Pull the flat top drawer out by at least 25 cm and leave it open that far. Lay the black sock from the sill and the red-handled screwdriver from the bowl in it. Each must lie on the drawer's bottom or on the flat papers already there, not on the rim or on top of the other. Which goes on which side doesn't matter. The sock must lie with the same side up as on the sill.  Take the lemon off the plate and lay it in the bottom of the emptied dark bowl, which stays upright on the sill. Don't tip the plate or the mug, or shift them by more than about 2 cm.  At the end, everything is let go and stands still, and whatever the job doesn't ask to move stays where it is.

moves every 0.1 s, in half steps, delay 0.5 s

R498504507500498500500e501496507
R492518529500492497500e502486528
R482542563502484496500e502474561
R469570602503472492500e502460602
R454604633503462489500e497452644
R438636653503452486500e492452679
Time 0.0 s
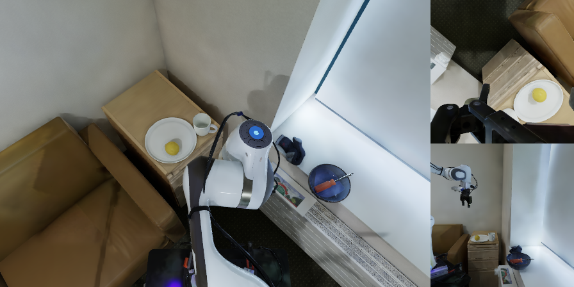C564 R507710321483598507401483501089e514650197

R425664663502446485500e481462709
R412688661502440485500e470478727
R404704649502436485500e460498736
R399714632502436485500e452520730
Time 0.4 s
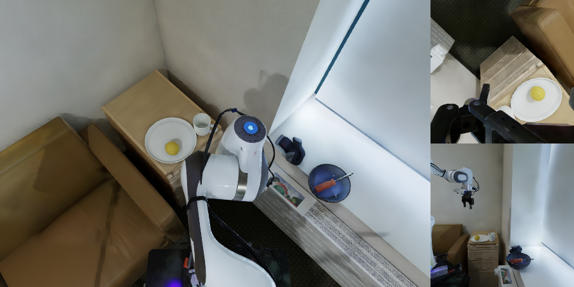C564 R505715329485598508401485494089e514648204

R400714609502438487500e447540716
R403702587503442489500e443554692
R417680566503448492500e447560661
R434644550503458492500e454556624
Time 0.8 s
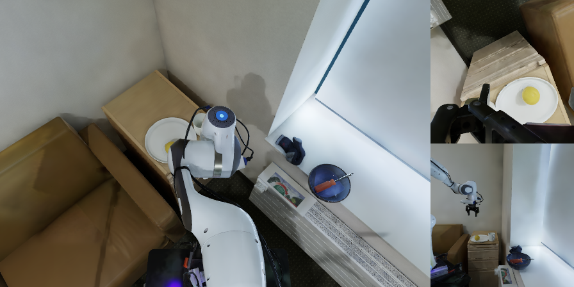C564 R494739349489599508406492468089e512643229

R459596538503470494500e467542585
R479546530504482496500e481526547
R492512524503490497500
R499494520504494499500
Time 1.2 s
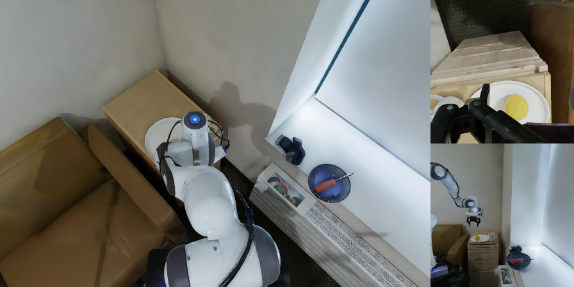C564 R478772362492600506419497442089e505647257

R501488516504494499500
R502490511
R503492509
R501494507
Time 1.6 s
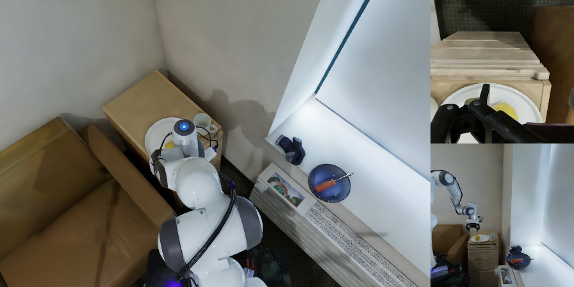C564 R471789365493600504428498431089e500653271

R501496504
R503498503
hold
hold
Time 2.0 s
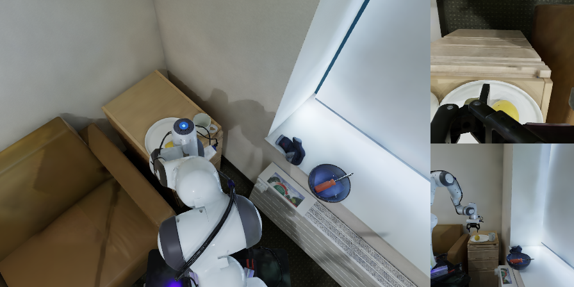C564 R471788367493600505429499430089e500653272

hold
hold
hold
R485526495499502499493
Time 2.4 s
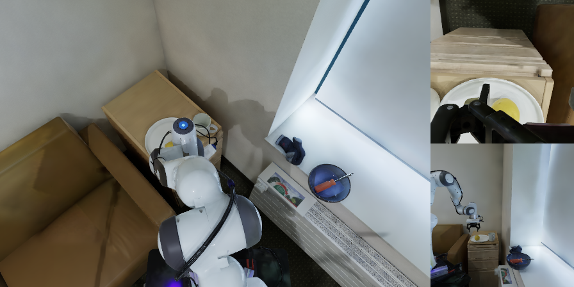C564 R471787367494600506430500429089e500653272

R471552492497502497493
R462572489496502496495
R455590490495504494493
R452598493495504494493
R455592498496506496495
R455592501496506496494
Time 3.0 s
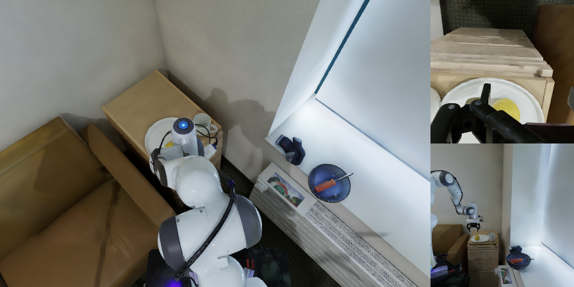C564 R471788367494600506430500429085e500654272

R456592503496506496494
R463578504496506496500
R460580504496506496495
R460584504496506496495
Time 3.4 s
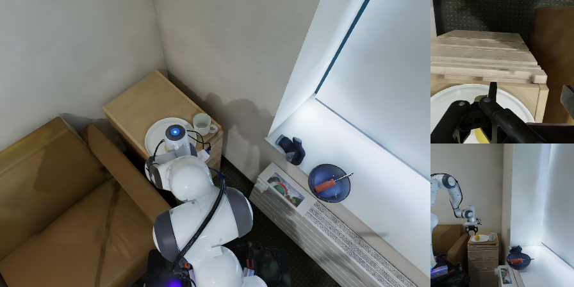C564 R465799364496600504431500428075e496658278

R462586506496506496494
R464588506497506497500
R476582509497506497500
R483576511
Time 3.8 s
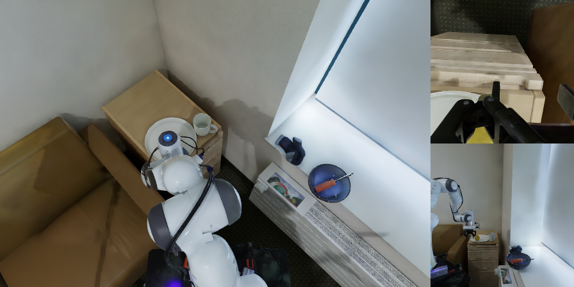C564 R459810363498600502431500428068e490664284

R490564512
R492556512
R494542511
R494532508
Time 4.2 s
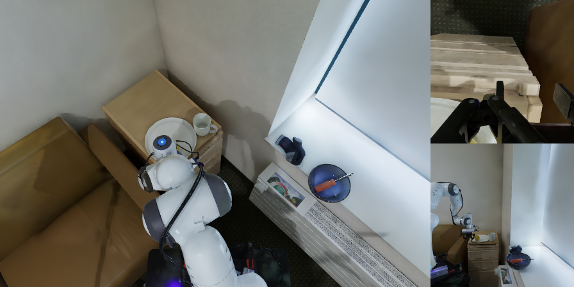C564 R454821362500600500430500428061e486671289

R494522505
R496516504
R494512503500504500460
R496512501500504500460
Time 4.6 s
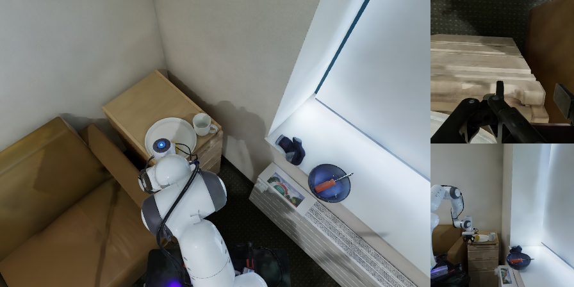C564 R453829363500600499430499428061e483677293

R496512501500504500460
R497508500500504500460
R503506503501504499462
R503506503500504500462
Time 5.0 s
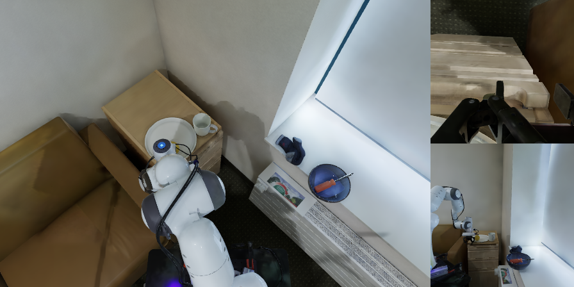C564 R452831364500600499430500428060e483679294

R503506503500504500462
R503506503
R503506503
R503506503
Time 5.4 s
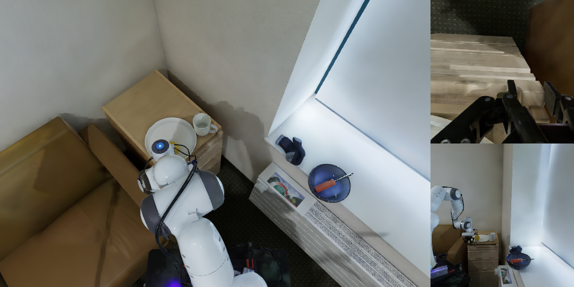C564 R451831363500600499430500428038e482679294

R503506503
R517506489
R531506474
R550506454
R569506436
R588506416
R603506402494504497490
R609506397494504497490
R612506394493502498490
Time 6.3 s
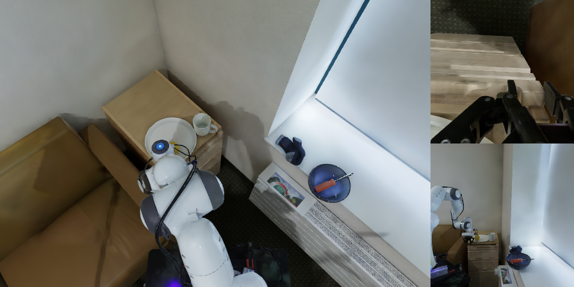C564 R451831363500600500430500428037e482679294

R612506394493502498490
R610506395493502498490
R609506397493502498490
R609504397493502498490
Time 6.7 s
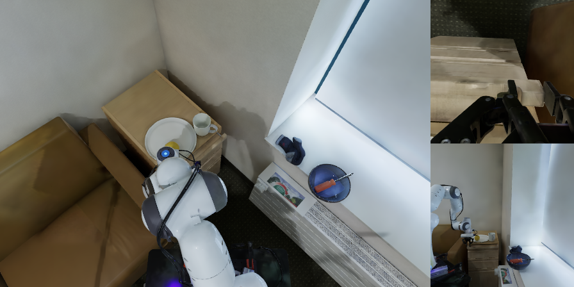C564 R457831357499600502430501429037e484675292

R606504399493502498490
R606504399493502498490
R604504401493502498490
R597504407493502498490
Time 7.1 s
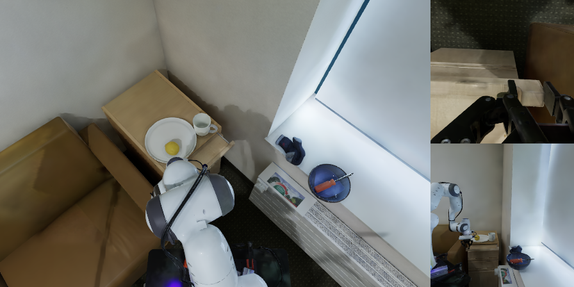C564 R468831346500600502429501429037e488670290

R597504407494502500490
R598504406494502500490
R584504420494502500490
R582504421493502498490
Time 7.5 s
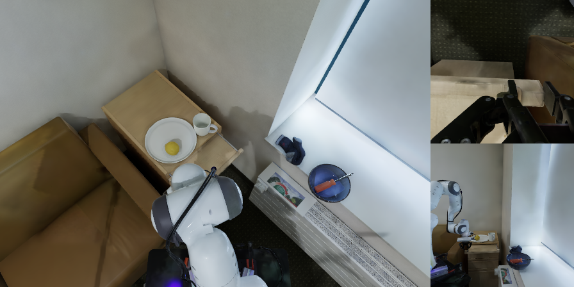C564 R477831336500600502429502429037e492667288

R581504422493502498490
R579504424493502498490
R579504424493502498490
R573504429493502498490
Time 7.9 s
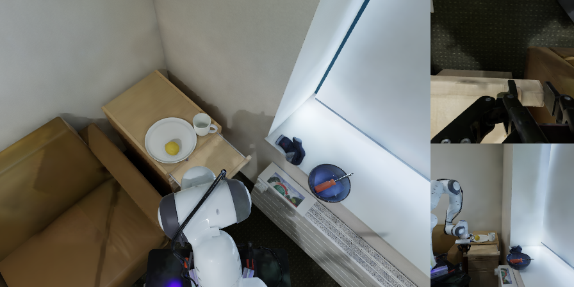C564 R489831325500600502429501429037e497665287

R566504436493502498490
R556504448493502498490
R547502456493502498490
R538502465493502498522
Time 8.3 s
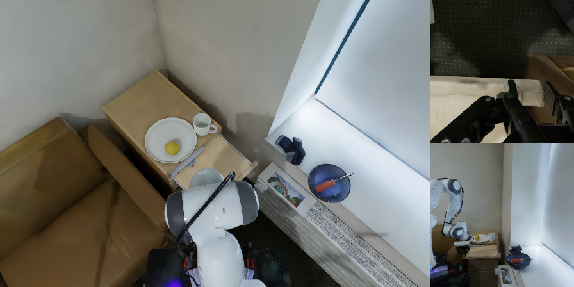C564 R496831317500600502429501429037e501664287

R531502471494502500522
R528502474494502500522
R522502480494500500515
R515500484497498500505
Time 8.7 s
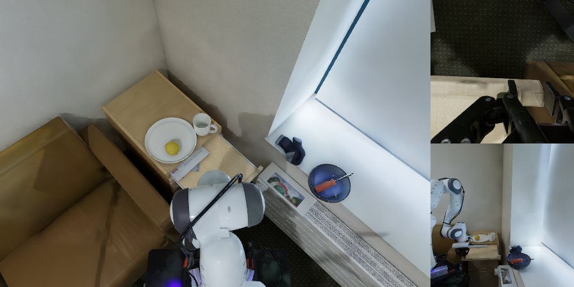C564 R501831312500600502429501429037e504664287

R509498486
R508496488
R506496492
R502496496
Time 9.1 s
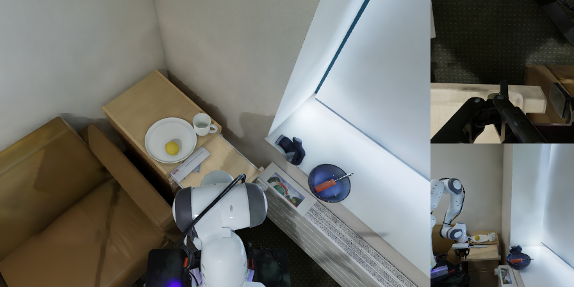C564 R505832309500600501428501430056e505664288

R500496500
R499494501
R497494503
R498464504
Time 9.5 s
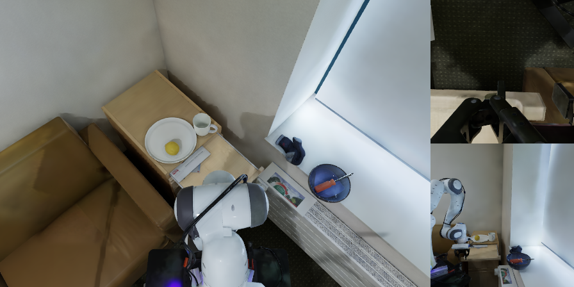C564 R506832308500600500429500430059e506664288

R498434507
R506408524500500500515
R514388539500500500515
R519380553500500500527
R525378559500500500518
